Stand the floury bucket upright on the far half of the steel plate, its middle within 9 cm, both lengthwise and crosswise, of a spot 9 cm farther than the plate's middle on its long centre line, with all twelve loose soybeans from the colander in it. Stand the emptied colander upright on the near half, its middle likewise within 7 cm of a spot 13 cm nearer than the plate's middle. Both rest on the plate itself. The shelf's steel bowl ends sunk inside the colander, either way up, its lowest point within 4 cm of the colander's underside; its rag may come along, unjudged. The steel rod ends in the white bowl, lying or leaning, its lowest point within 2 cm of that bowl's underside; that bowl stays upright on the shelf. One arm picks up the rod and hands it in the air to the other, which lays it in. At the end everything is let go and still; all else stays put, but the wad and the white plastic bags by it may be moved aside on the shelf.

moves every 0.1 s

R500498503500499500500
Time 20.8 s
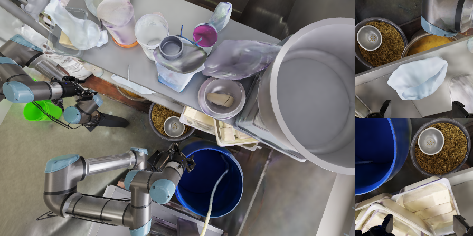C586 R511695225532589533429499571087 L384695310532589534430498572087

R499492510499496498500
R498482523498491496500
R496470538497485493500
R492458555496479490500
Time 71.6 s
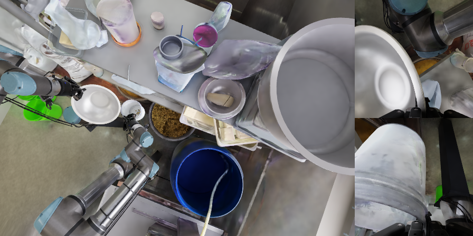C586 R409751274438563547447511416007 L373694306508597522450485585005

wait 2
R501500501
R504501504500502500494
R509502508500505500494
R516503513500508500493
R523505518500511500494
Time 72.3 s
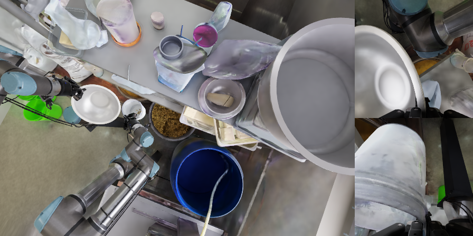C586 R410751276439563549445511417007 L373694306508597522449484585005

R529506522500515500494
R534506526500518501494
R539506528500521501494
R542505529501523502494
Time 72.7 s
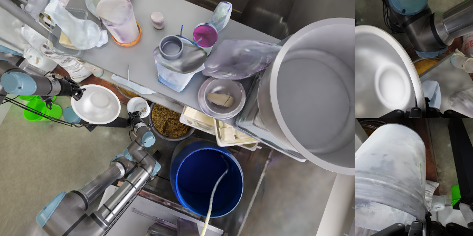C586 R418752282446562557434511426007 L373694306508597522450484585005

R545503529501524503494
R547501528502525504494
R547499526503526505494
R547497524504527506494
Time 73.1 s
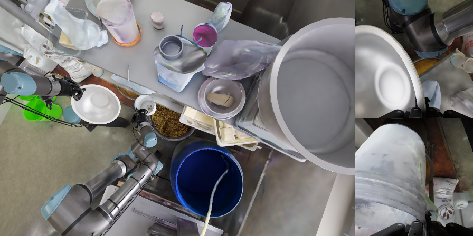C586 R429752288458560568420510441007 L373694306508597522450484585005

R545495521506527507494
R543493518507526508494
R540491515507525508494
R536489512508524509494
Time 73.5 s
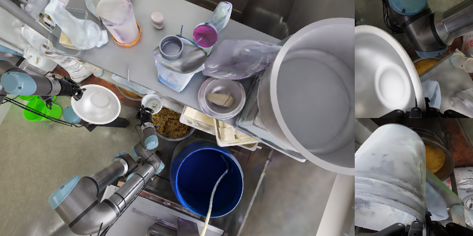C586 R440751293470554579408507461007 L373694306508597522450484585005

R532488509508522509494
R528487506508520508494
R524488503508518508494
R521488501508515507494
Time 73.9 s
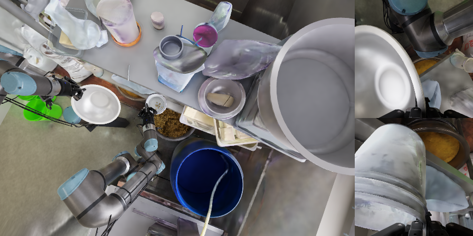C586 R447748295481547586403503477007 L373694306508597522450484585005

R517490500507513506494
R513491499506510505494
R509494499504507504494
R505496499502505503494
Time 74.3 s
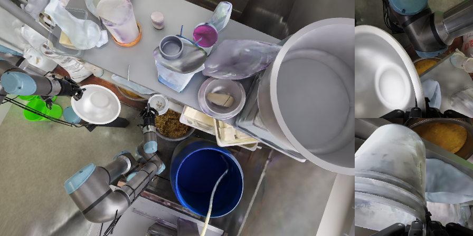C586 R451746295487542590401499486007 L373694306508597522450485585005

R503498499501503502494
hold
hold
hold
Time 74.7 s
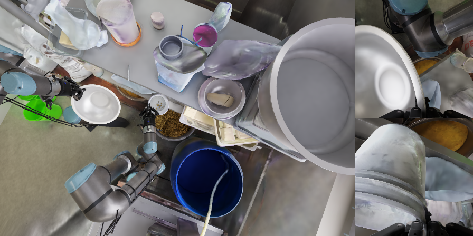C586 R451745295488541590401498488007 L373694306508597522450485585005

hold
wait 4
R502500503
R510500509499500499493
R521500520498501499494
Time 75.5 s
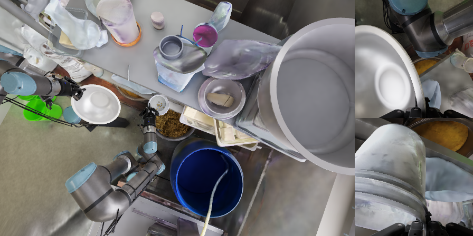C586 R452746296489541590401498488007 L373694306508597522450485585005

R535500534497503499494
R548500548495505498494
R559501563494506498494
R567502577493508497494
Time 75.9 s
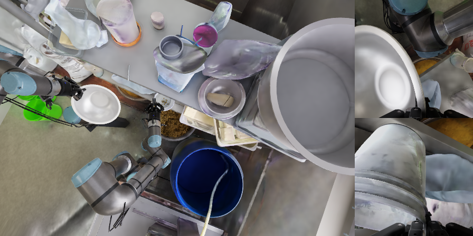C586 R463746306492545589400499492007 L373694306508597522450485585005

R572503591492509497494
R574504602492510496494
R573505612492512496494
R554504589494509497494
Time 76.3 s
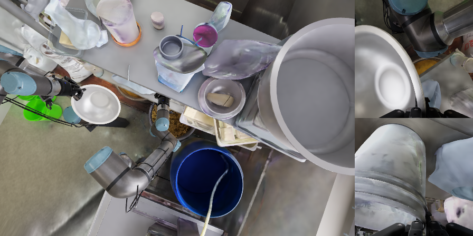C586 R481747328501551586400502500006 L373694306508597522450485585005

R550505594495510497494
R544506598496510496494
R542507607496511496494
R537508614497512495494
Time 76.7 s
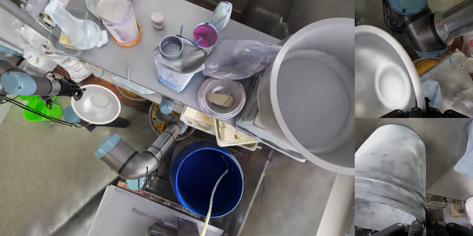C586 R492748351510554584400505509006 L373694306508597522450485585005

R529509614497513495494
R520509609498513495494
R512509600499512496494
R505508589500511496494
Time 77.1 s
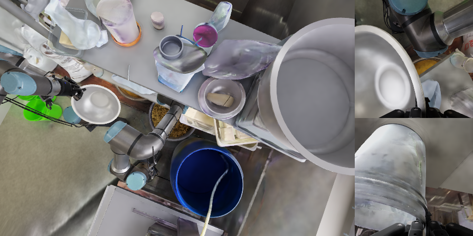C586 R499751377521555581402509519006 L373694306508597522450485585005

R501507575500509497494
R498505560501507497494
R497504543501505498494
R497502527500504499494
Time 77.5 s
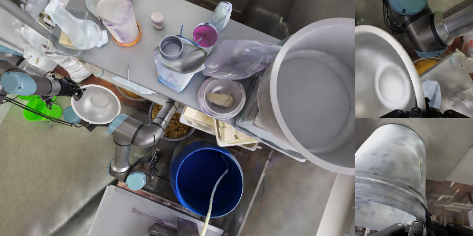C586 R499752393527554579404511525006 L373694306508597522450485585005

R497501516
R498500508
R498500505
R499499503
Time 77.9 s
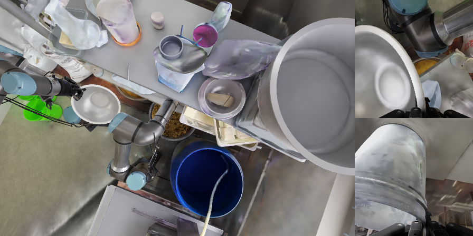C586 R499753395529555579404511527007 L373694306508597522450485585005

R499499502
hold
hold
hold
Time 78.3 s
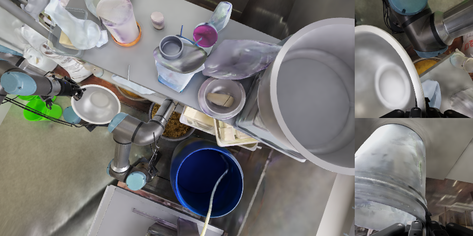C586 R499752396529555579404511527007 L373694306508597522450485585005

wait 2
R500501500
R500503500
R501505501499500501494
R501507502
R501508503498500501494
R501509503
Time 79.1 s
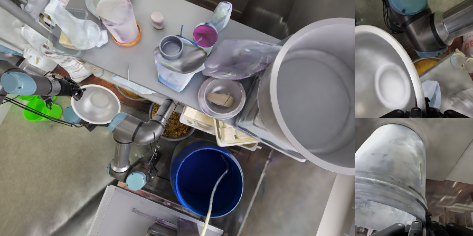C586 R499754396528555578404511527007 L373694306508597522450484585005

R501509503498500501494
R501508503498500501494
R501507502
R501506502498500501494
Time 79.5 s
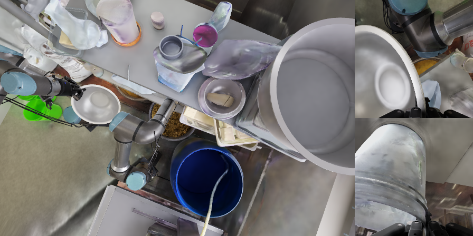C586 R499756397528557577404511527007 L373694306508597522450484585005

R501506502
R501505502
R501505502498500501494
R501504502
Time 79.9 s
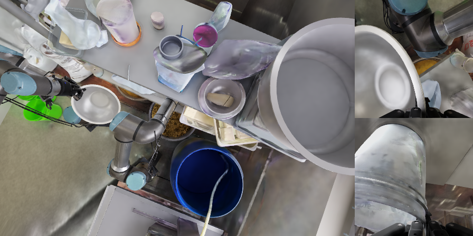C586 R499757397528558577404510527007 L373694306508597522450484585005

R501504501
R501504501
R500504501499500501494
R500504501
